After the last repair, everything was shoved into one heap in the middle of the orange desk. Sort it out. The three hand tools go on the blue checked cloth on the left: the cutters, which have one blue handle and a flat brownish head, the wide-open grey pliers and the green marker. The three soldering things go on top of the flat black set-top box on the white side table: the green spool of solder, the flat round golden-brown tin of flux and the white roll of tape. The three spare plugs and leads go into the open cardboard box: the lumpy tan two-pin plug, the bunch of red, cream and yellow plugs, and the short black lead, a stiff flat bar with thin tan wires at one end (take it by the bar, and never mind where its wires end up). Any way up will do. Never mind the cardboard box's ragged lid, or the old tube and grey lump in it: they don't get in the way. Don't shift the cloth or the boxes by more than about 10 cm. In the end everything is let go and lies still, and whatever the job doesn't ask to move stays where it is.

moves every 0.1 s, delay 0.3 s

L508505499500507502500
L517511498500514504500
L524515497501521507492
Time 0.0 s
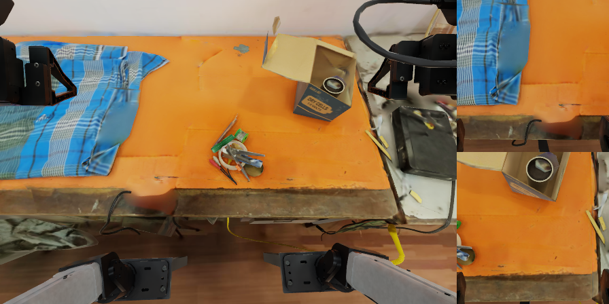C566 R569565308500588547600500500098 L431564303499588547600500503098

L526512496503524508492
L525509497505525509491
L524509499506525509495
L525511499505526509493
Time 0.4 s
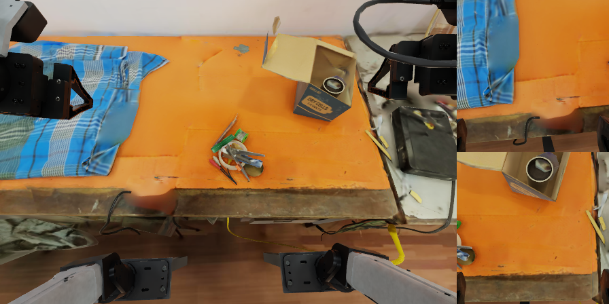C566 R569565308500588547600500500098 L437569302503590544599502489093

L525512500505526509495
L525511500505526509492
L525511500505526509495
L524510499505525508493
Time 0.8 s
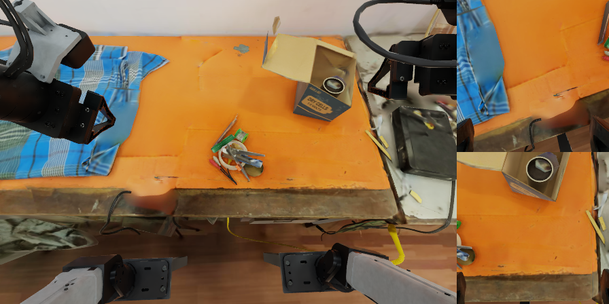C566 R569565308500588547600500500098 L445574300508589544593510464084

L524511499505525508495
L524512499505525508493
L525512499505526508495
L525512499505526508493
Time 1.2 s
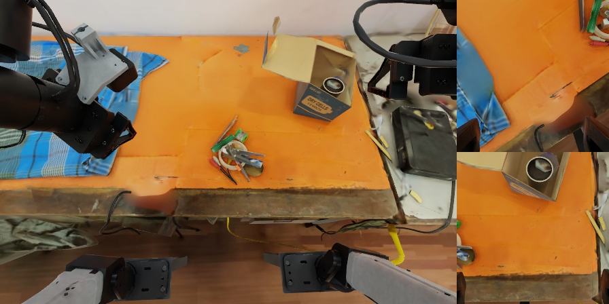C566 R569565308500588547600500500098 L455580299513590542577517438074

L525511499505526508495
L526512499505525508493
L526513499504525508494
L525514499504525508492
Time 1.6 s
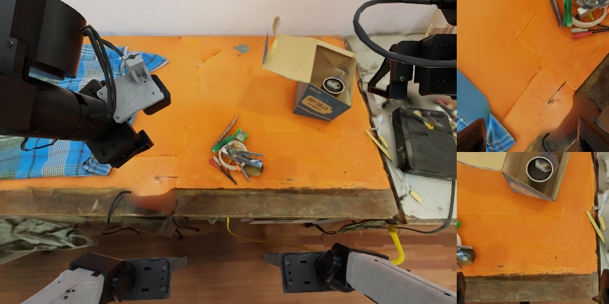C566 R569565308500588547600500500098 L462585298517590539559523422066

L525516500503525508495
L525517500502526508493
L526517500502526508495
L526517499502526508493
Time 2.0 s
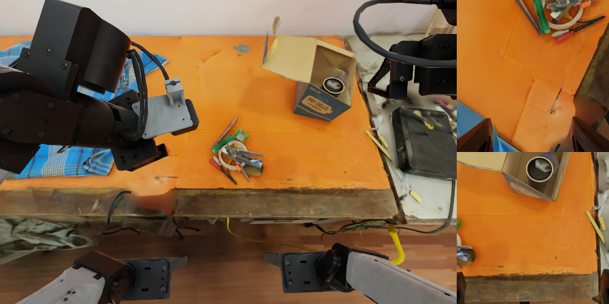C566 R569565308500588547600500500098 L471589297520591537535529411057

L526518498503526508495
L526518498502526508493
L526518498502526508495
L526518498502526508493
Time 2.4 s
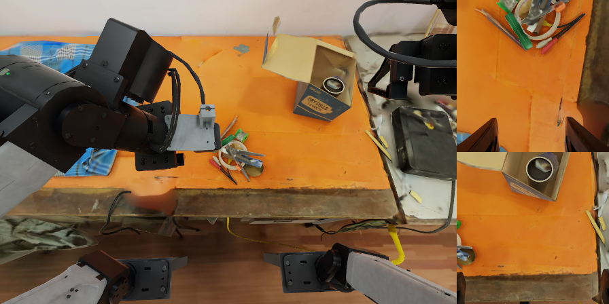C566 R569565308500588547600500500098 L481595296522592531504531405047

L526518498502526507495
L526518497502526507493
L526519497502526508495
L526518496502526508493
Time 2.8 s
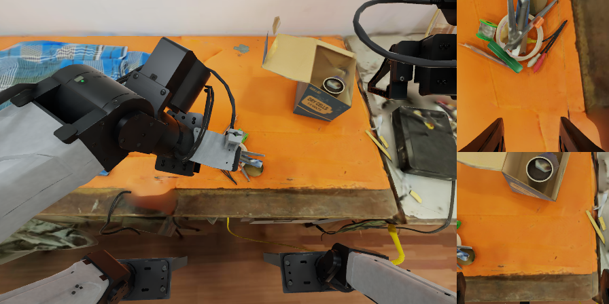C566 R569565308500588547600500500098 L488600295522594527480531407040

L526517497502526508495
L525516499502526507492
L526515500502526507495
L525516502502523505495
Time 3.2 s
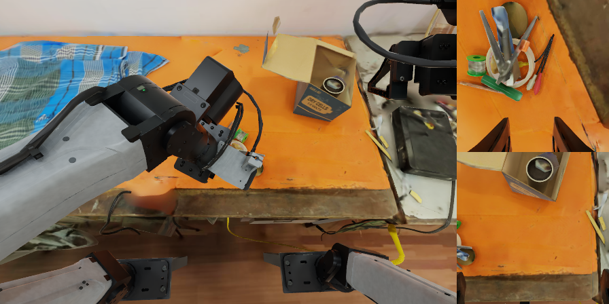C566 R569565308500588547600500500098 L497607294521596521454529416031

L522516503502518503500
L516513503502513502500
L512512504502508501500
L509512503501505500500
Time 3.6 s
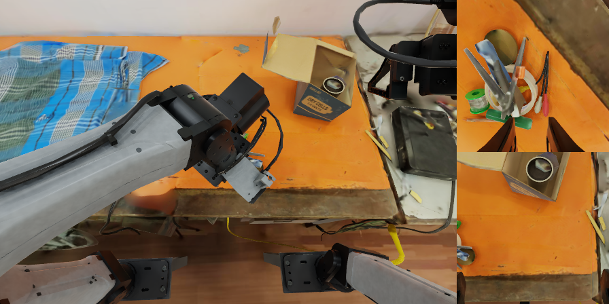C566 R569565308500588547600500500098 L504614293518597516433524430024

L506513502500503500500
L504514500
L502514498
L502514497
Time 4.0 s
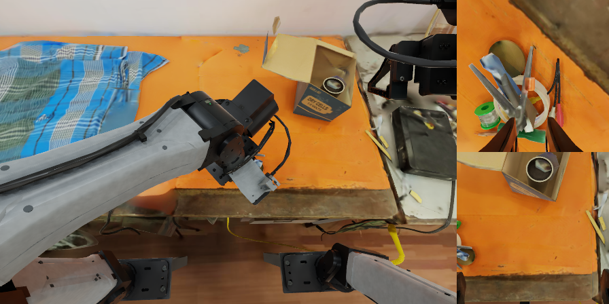C566 R569565308500588547600500500098 L508617295519597517428526436023

L502514497
L502514497
L501511497
L500508496
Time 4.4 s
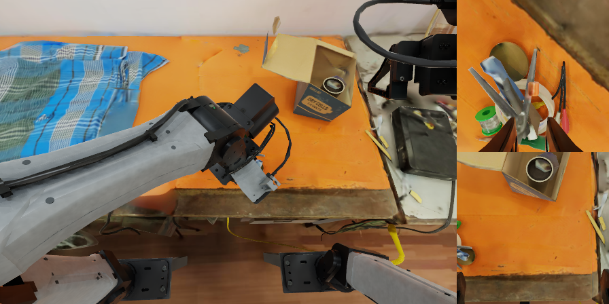C566 R569565308500588547600500500098 L509620296520596518428527436023

L499506495
L498506495498501502500
L498506495498501502500
L498504497
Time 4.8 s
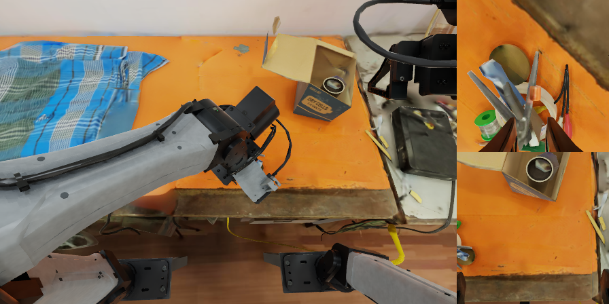C566 R569565308500588547600500500098 L509622296520596518428527436023

L498502498
L499501498
L499500498
L499500498
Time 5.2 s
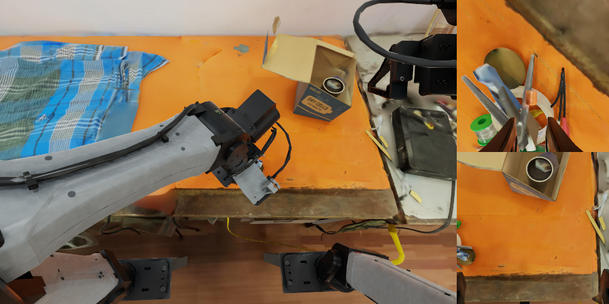C566 R569565308500588547600500500098 L509623295519597517427525437023

hold
L502509499500507500500
L506517500500514499500
L510525501500516499500
L514527504501516497500
L514516505502511495500
L513512506502507495500
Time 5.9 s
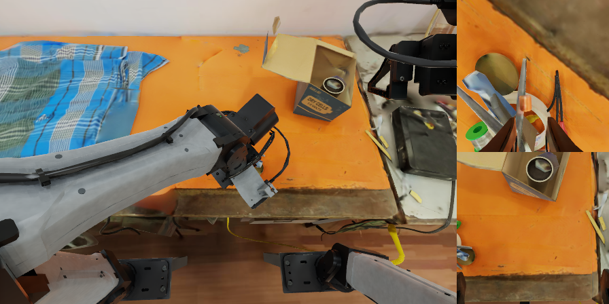C566 R569565308500588547600500500098 L509628294517598513421522443023

L513510507502504495500
L512511507502502495500
L510512505501501496500
L509510504501500496500
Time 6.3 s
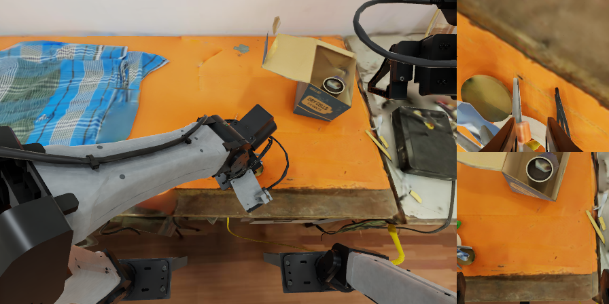C566 R569565308500588547600500500098 L511634295519597512416523451023

L509507505501500496500
L508505504500500497500
L508505504500500497500
L508506503500500497500
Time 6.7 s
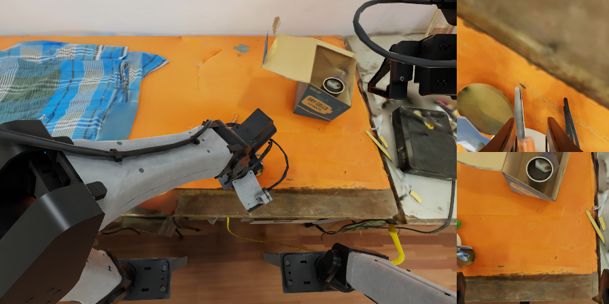C566 R569565308500588547600500500098 L512638295520597513416524451023

L508504504501500497500
L508503503501500497500
L507503502500500497500
L506502501
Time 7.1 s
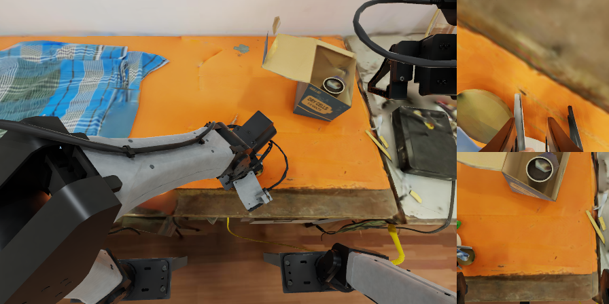C566 R569565308500588547600500500098 L512640296520597513416524451023

L505501501
L504501501
L504501501
L504501501
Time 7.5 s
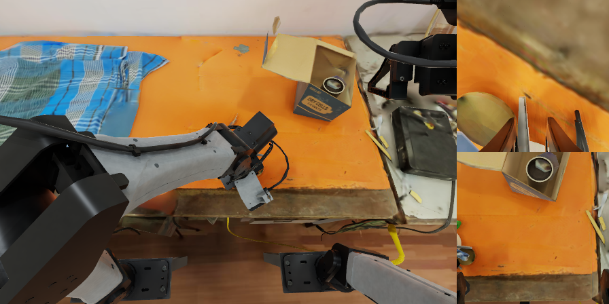C566 R569565308500588547600500500098 L513641296520597513416524452023

L503501500
L502501500
hold
hold
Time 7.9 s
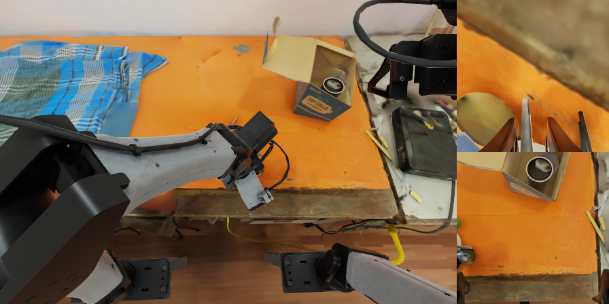C566 R569565308500588547600500500098 L514641296522597513416525452023

hold
hold
L499501499500500500477
L499500499500500500477
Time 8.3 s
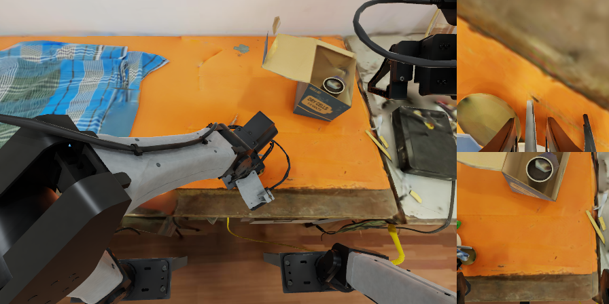C566 R569565308500588547600500500098 L514641296523596513416526452023

L496502498499500502493
L494502496499500503495
L494502496499500503495
L494502497499500503495
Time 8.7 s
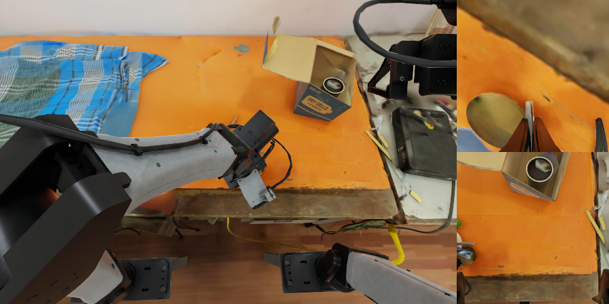C566 R569565308500588547600500500098 L516640297525596515417529452006

L494494497
L494487497
L495472497
L497457499
L503442505502500498495
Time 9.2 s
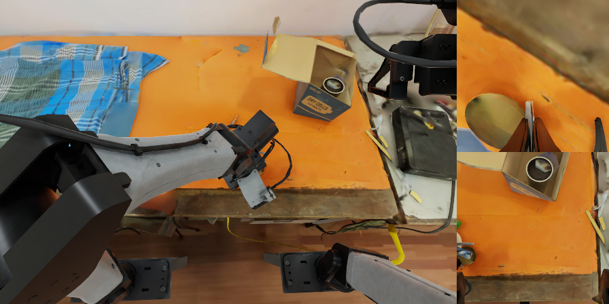C566 R569565308500588547600500500098 L515641297524596513417528452006

L508431510505500495495
L509444510506500494495
L508462507505500495495
L506478505504500496495
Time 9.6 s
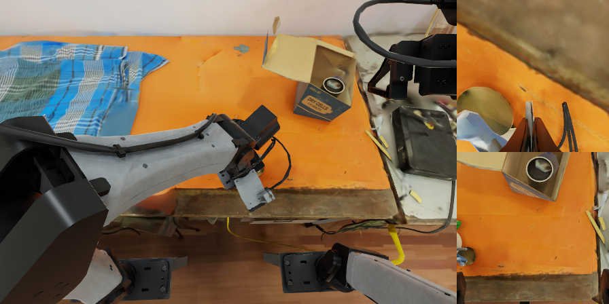C566 R569565308500588547600500500098 L513632295519598509415520451006

L507482507505500496495
L510481510506500494495
L511481511506500494495
L511481512506500494495
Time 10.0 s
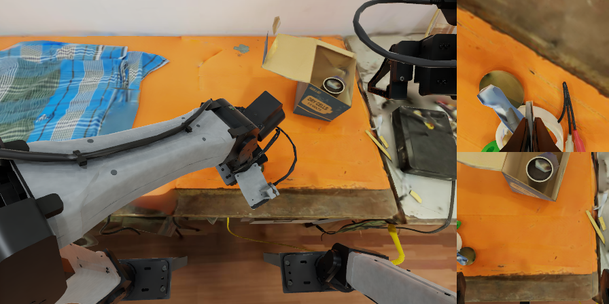C566 R569565308500588547600500500098 L512627294518598508415519451006

L510483510506500495495
L506489506504500496495
L502496503
L501501502
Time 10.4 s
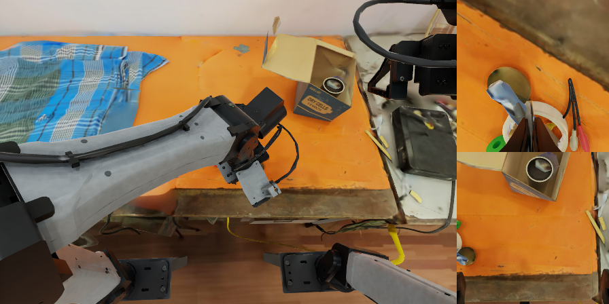C566 R569565308500588547600500500098 L513624295520597510416523451006

L501502501
L500503500
L499503500
L499503499
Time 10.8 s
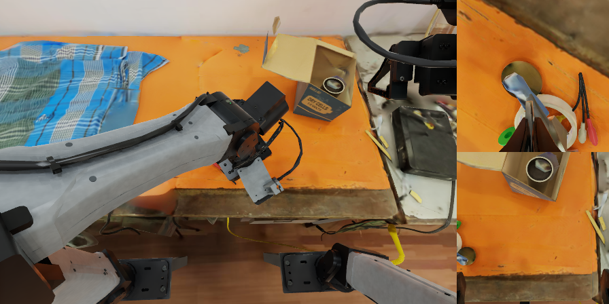C566 R569565308500588547600500500098 L515622296523596513416526452006

L498503499
L498503499
L498503499
L499503498
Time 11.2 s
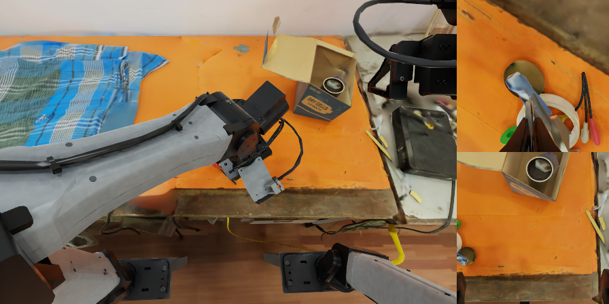C566 R569565308500588547600500500098 L515622297523596513416527452006

L499503498
L498503499
L498503499
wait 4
L489500505499494500495
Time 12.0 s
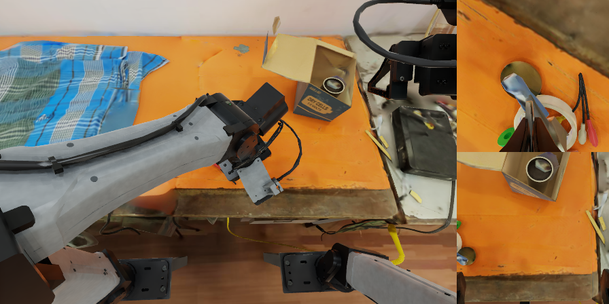C566 R569565308500588547600500500098 L514622296523597513416526452006

L478499510498489499495
L466498514497483498495
L460493518497479496495
L460489518497478494495
L462489517496478493495
L463491514495478493495
L463493512494478494495
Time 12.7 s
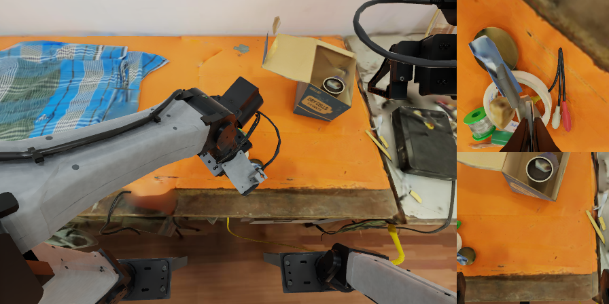C566 R569565308500588547600500500098 L503624301520597513425524438006

L463494511494479494495
L463494510494479494495
L462494510494479494495
L462494509494479494495
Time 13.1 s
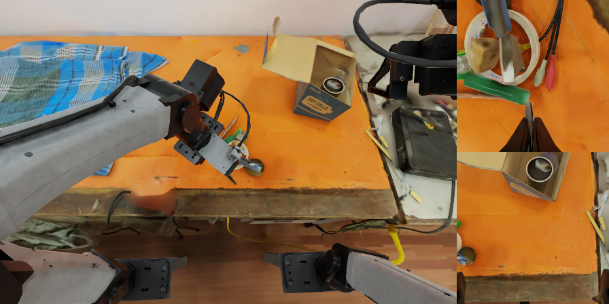C566 R569565308500588547600500500098 L489623308520597516444525421006

R491509499498494499500 L463494510494478493495
R483518498496489497500 L464494511494478493495
R474527496493483495500 L464494512494478493495
R470528495493479494500 L465494514495479493495
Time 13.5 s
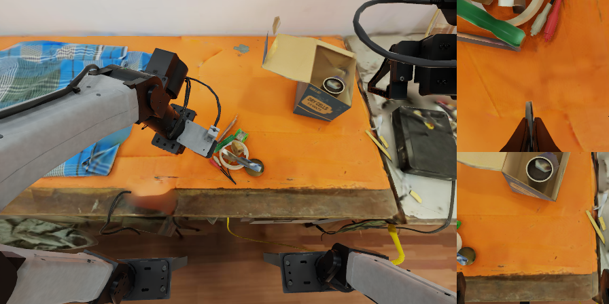C566 R569565308500588547600500501098 L473623314519597517467522408006

R470526495495478493493 L465495517494479493495
R471527495495477493493 L465498517494479493495
R472527495496477492493 L465499516493479493495
R472527496496477492500 L465499515494478493495
